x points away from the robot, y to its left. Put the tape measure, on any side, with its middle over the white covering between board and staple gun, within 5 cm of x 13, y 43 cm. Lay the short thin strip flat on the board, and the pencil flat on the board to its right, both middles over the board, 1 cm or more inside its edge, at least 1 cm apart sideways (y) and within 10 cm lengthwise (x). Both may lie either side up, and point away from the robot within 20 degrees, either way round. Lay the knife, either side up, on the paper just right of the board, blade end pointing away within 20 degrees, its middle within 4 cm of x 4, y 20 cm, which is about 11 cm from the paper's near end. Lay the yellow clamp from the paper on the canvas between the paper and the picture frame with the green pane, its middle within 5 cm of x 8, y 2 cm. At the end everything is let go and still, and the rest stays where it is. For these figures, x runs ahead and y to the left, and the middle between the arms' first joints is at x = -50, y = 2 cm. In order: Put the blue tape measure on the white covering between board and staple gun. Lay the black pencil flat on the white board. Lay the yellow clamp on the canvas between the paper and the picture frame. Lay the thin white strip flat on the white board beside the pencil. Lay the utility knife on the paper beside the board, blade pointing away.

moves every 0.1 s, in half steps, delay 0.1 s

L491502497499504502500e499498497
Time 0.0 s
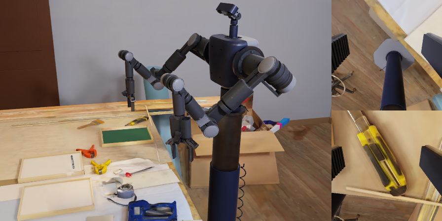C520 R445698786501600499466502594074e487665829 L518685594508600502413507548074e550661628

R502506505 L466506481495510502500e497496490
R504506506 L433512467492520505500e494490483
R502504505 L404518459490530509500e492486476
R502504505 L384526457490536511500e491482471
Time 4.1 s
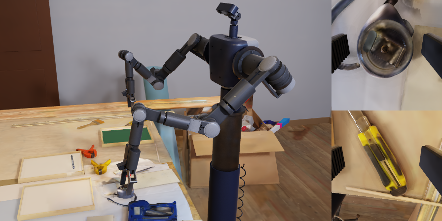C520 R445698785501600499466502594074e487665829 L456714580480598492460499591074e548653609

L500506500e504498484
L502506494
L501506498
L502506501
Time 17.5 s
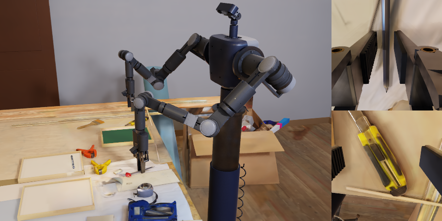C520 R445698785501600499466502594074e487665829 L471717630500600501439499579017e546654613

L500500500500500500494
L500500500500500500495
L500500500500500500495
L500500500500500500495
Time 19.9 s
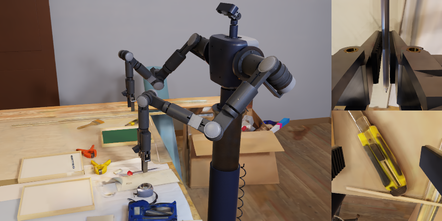C520 R445698785501600499466502594074e487665829 L476712620499600501460499592007e550652602

L505502491
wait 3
L499504502
L499506504
L499506504
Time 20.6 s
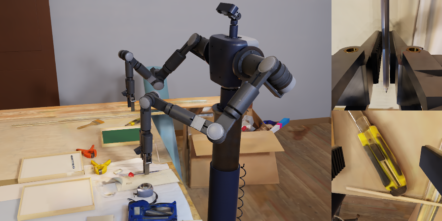C520 R445698785501600499466502594074e487665829 L477713618499600500464499593007e552653598

L499506504
L499504504
L501504504
L501504503
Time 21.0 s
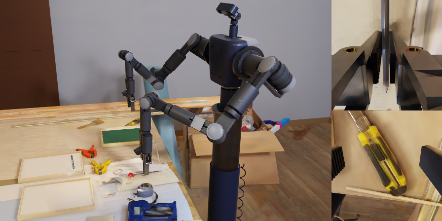C520 R445698785501600499466502594074e487665829 L477714619499600501464499593007e552653599

L500504500
L500504500
L500506500
L500506500
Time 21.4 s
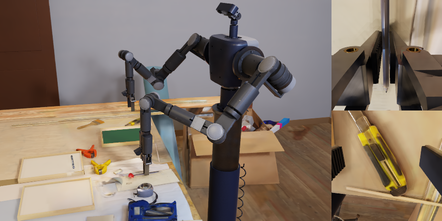C520 R445698785501600499466502594074e487665829 L477714619499600501464499593007e552653599

L500506500
L500506500
L500506500
L502504501
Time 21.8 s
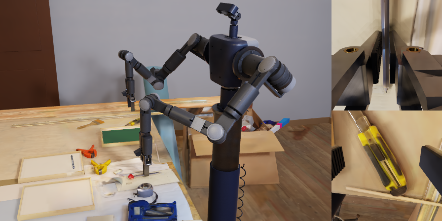C520 R445698785501600499466502594074e487665829 L477716619499600501464499593007e552654599

hold
hold
hold
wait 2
L500500500501500498523
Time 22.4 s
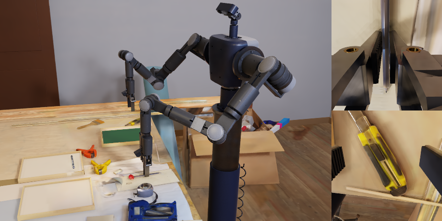C520 R445698785501600499466502594074e487665829 L477716619499600501464499593007e553654599

L500500500500500500523
L498500499500500500518
hold
hold
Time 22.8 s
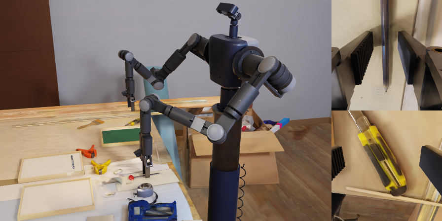C520 R445698785501600499466502594074e487665829 L477716619500600501464499593028e552654599

hold
hold
L499492502
L500482500
L500478500
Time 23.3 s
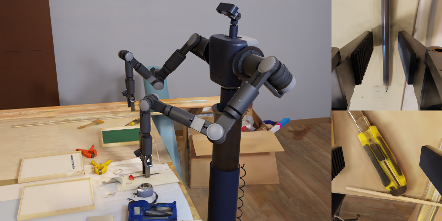C520 R445698785501600499466502594074e487665829 L477715619500600501464499593028e552653599

L498480499
L498480499
L500478500
L499486502
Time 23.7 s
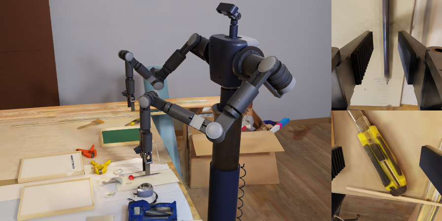C520 R445698785501600499466502594074e487665829 L477711619500600500464500593028e551652599

L497496501
hold
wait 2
L495500502499498502500e497500501
L479502511499490504500e490494509
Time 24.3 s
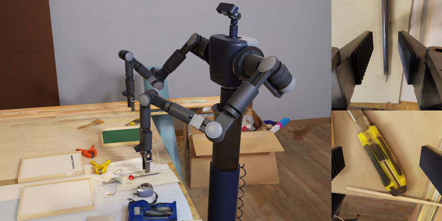C520 R445698785501600499466502594074e487665829 L477710619500600500464500593028e550651599

L458504521500480506500e480488520
L440504531498472510500e472482530
L424502540498466512500e467476539
L413498545497462514500e461470548
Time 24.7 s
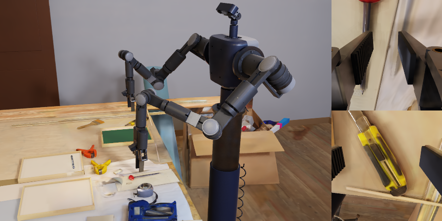C520 R445698785501600499466502594074e487665829 L467711624494600499448497585028e547649604

L406492549498460518500e460466551
L404490552499460521500e462464552
L407486549499460521500e464462553
L411480546501462522500e465460555
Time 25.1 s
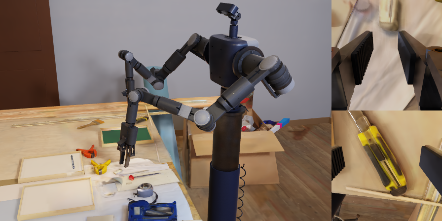C520 R445698785501600499466502594074e487665829 L447710634481598495424489565028e539642614

L416476544501466522500e470462553
L426476539501470520500e474464548
L441478534500476517500e479468539
L458482523500484513500e487476529
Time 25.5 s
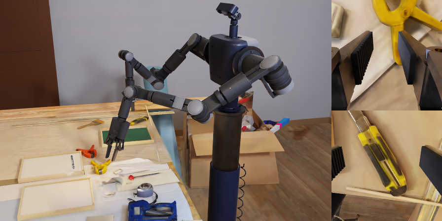C520 R445698785501600499466502594074e487665829 L431706642469594489413476543028e534635623

L476488513502492507500e493486519
L492494505e497494508
hold
hold
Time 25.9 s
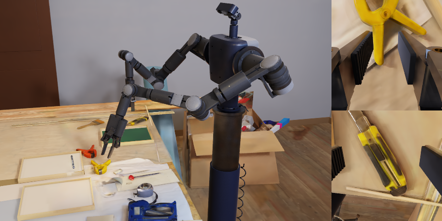C520 R445698785501600499466502594074e487665829 L427704644465593488412472539028e532633626

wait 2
L498508499500500500508
L499516497500502500508
L503516499498502499506
L503516499
L500516500
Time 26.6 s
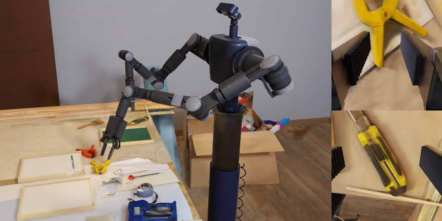C520 R445698785501600499466502594074e487665829 L426706644465593488412472539034e532633627

L503516499
L503514499
L502512501
L500510500
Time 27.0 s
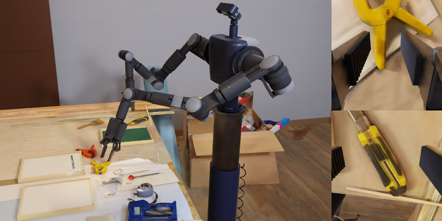C520 R445698785501600499466502594074e487665829 L426708644465593488412472539034e532634627

L500510500
L502510501
L502508501
L501508498
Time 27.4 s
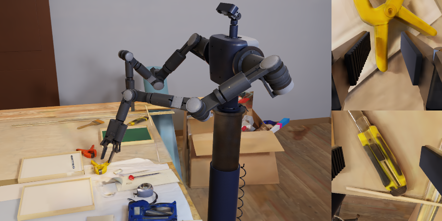C520 R445698785501600499466502594074e487665829 L426710644465593488412472539034e533634627

L500506500
L500506500
L502508501
L503506499
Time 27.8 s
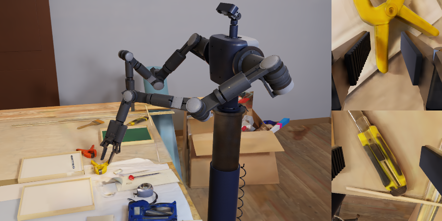C520 R445698785501600499466502594074e487665829 L426711644465593488412472539034e533635628

L502506501
L500506500
L500508500
L500506500
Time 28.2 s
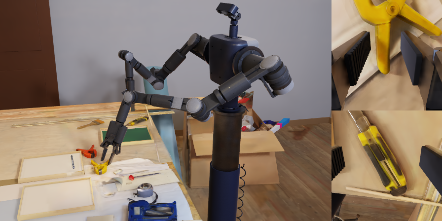C520 R445698785501600499466502594074e487665829 L426713644465593488412472539034e533635628

L502506501
L502506501
L500506500
L500504500
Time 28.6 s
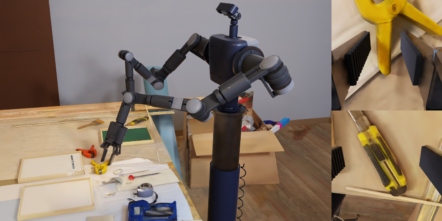C520 R445698785501600499466502594074e487665829 L426714644465593488412472539034e533635628

hold
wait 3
L501502498500500500495
L501502498500500500495
L500502500500500500495
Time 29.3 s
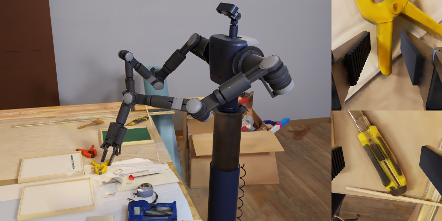C520 R445698785501600499466502594074e487665829 L426714644465593488412472539032e533636628

L500500500500500500490
L500498500500500500495
L500500500500500500490
L500500500502500501490
